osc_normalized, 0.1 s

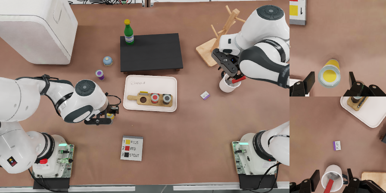R 307 -335 262, 0 0 -100, 83 56 0, 58. L 172 233 72, 1 -2 -100, -1 100 -2, 68. Camera -96 26 1037, 35 1 -94, -1 -100 -2

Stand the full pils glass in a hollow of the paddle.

[0.000, 0.000, 0.000, 0.000, 0.000, 0.000, -0.32, -0.001, 0.002, -0.016, 0.000, 0.000, 0.000, -0.55]
